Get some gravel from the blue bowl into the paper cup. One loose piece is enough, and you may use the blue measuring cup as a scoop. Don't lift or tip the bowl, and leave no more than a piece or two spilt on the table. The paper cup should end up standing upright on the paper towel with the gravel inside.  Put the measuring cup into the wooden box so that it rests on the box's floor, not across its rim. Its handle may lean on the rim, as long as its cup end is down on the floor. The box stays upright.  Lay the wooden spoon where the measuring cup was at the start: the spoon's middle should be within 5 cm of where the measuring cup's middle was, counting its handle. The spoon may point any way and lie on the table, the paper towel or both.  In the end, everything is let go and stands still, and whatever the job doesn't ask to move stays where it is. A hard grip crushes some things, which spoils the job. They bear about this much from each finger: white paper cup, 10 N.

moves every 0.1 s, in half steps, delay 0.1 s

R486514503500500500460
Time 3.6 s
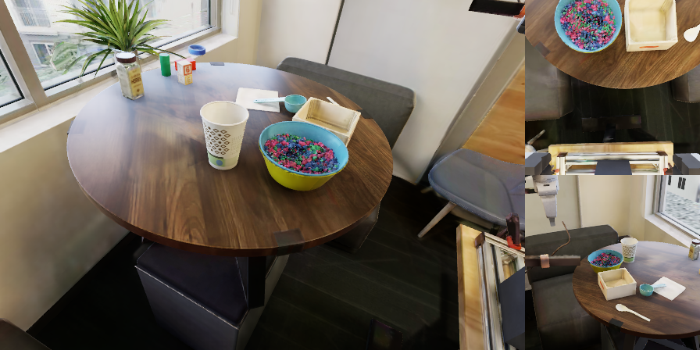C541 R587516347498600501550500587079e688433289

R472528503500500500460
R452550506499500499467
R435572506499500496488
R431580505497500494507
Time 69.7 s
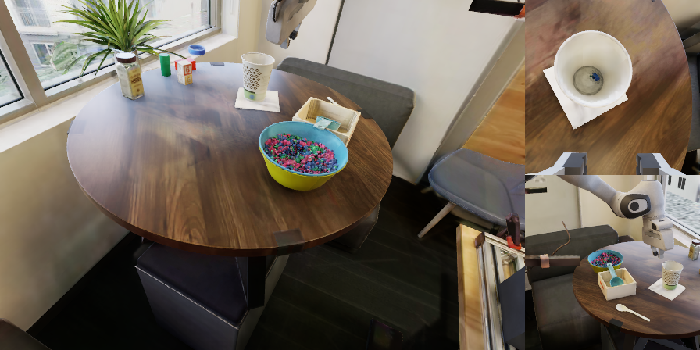C541 R523550432505596527547474585032e606460345

R573530491495536514500
R559524491494530511500
R565528491494532511500
R568530491495536514500
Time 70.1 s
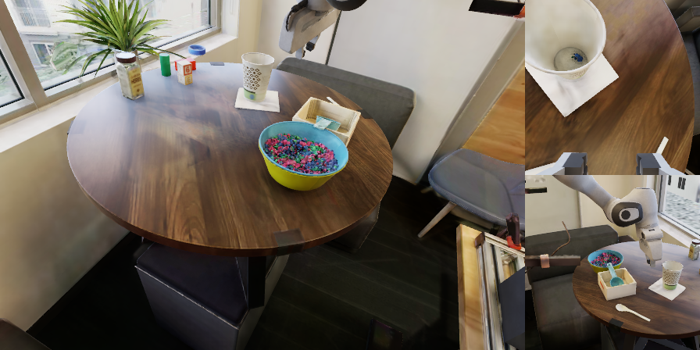C541 R534555431505597524562478576032e609456344

R555524492496532513500
R561530492496534513500
R566532492495536514500
R552526492496530513500
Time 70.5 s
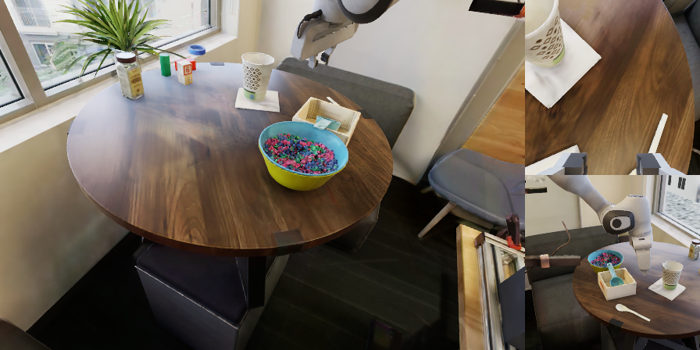C541 R543560431503598522575483564032e612453344

R559528494496532513500
R562530494496536513500
R549524495494530511500
R551526494494530511500
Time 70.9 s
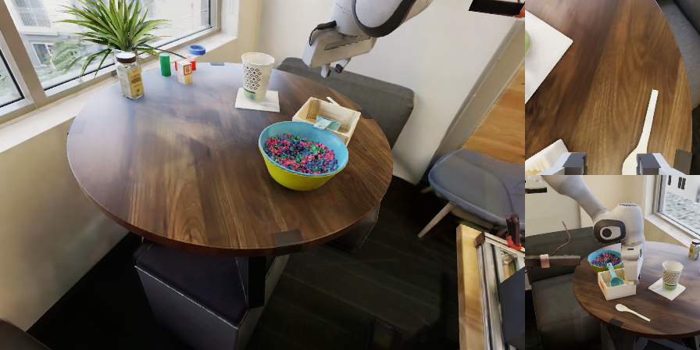C541 R553565430502598520586489550032e614451344

R547524495497528511500
R542522497497528511500
R534518497497522509500
R525514497497518509500
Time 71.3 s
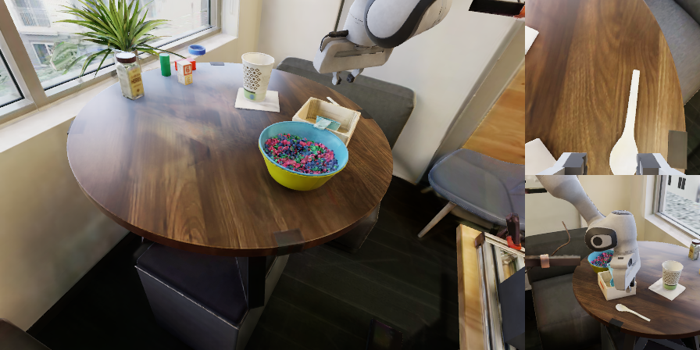C541 R562570430500598518593493537032e616450345

R518510498499516507500
R514508500499514507500
R511506500497512506500
R508506500497510506500
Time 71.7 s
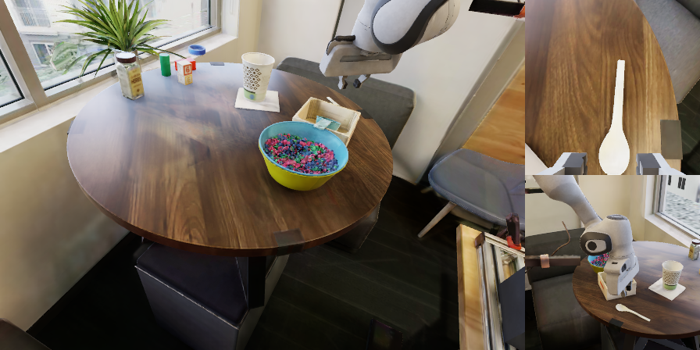C541 R566572429499598518596496529032e617450345

R508506500497510506500
R508506500500510506500
R506504500500508506500
R500502500499504504500
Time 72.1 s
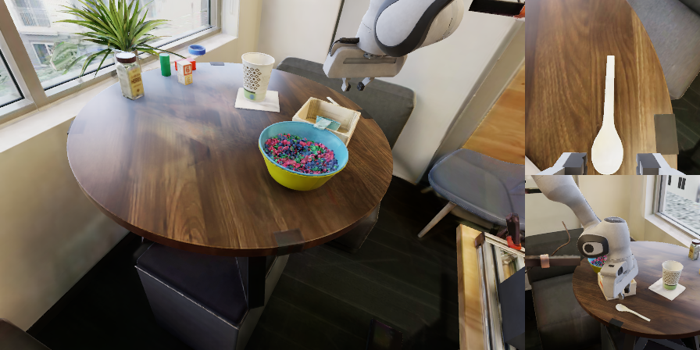C541 R569574429498598517597497524032e618450346

R496498501
R492496503
R490496502
R490498502
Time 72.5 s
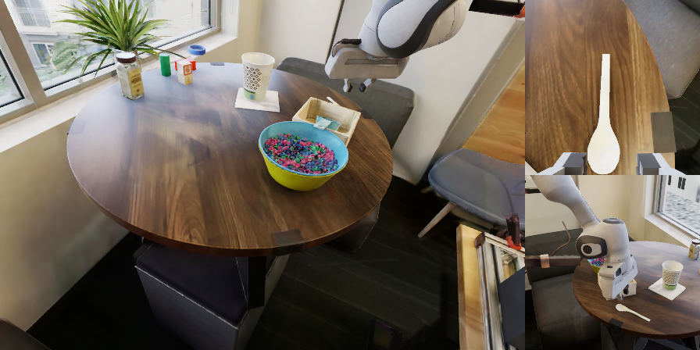C541 R570574429498598518597498523032e618450346

R490498502
R490500502
R493500501
R494500503
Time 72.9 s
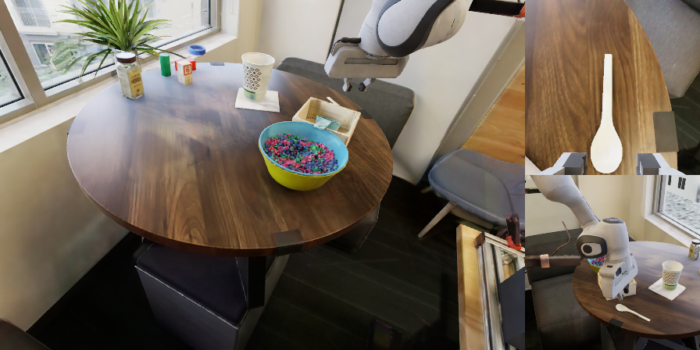C541 R569573429497598517597499522032e619449346

R496500504
R496500504
R496502504
R497502503
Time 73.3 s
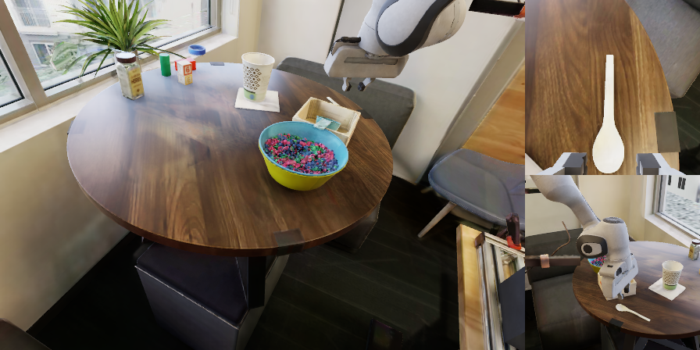C541 R569573429497598517597500522032e619449346

R499504501
R501504501
R501504501
R501504501
R500504503
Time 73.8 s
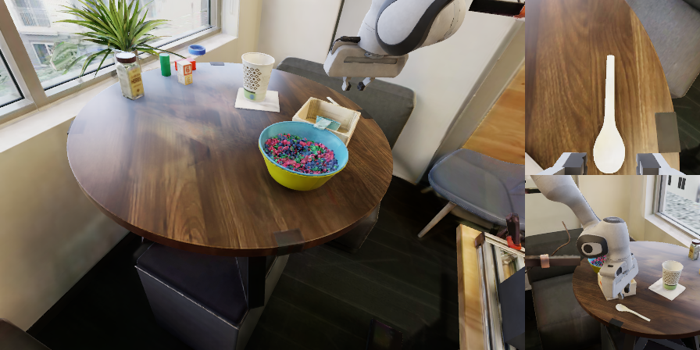C541 R569573429497599517597499522032e619449346

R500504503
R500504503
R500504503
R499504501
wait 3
